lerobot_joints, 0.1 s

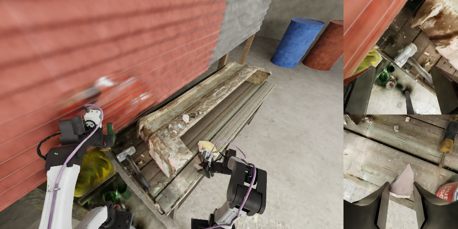R joints -17 97 46 -39 -63 -91, 281 -194 54, 26 86 -45, 96 -28 1, 37. L joints 16 58 75 -50 14 9, 278 291 323, 85 -1 -53, -2 -100 0, 87. Camera -86 -47 869, 70 5 -71, 8 -100 1
{"right_j1.pos": -16.8, "right_j2.pos": 97.4, "right_j3.pos": 45.7, "right_j4.pos": -38.8, "right_j5.pos": -63.3, "right_j6.pos": -91.2, "right_grip.pos": 42, "left_j1.pos": 15.8, "left_j2.pos": 58.2, "left_j3.pos": 75.2, "left_j4.pos": -50.4, "left_j5.pos": 14.0, "left_j6.pos": 8.9, "left_grip.pos": 100}

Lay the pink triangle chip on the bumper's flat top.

{"right_j1.pos": -16.1, "right_j2.pos": 88.4, "right_j3.pos": 50.9, "right_j4.pos": -37.3, "right_j5.pos": -62.4, "right_j6.pos": -73.3, "right_grip.pos": 38, "left_j1.pos": 15.8, "left_j2.pos": 58.2, "left_j3.pos": 75.2, "left_j4.pos": -50.4, "left_j5.pos": 14.0, "left_j6.pos": 8.9, "left_grip.pos": 100}
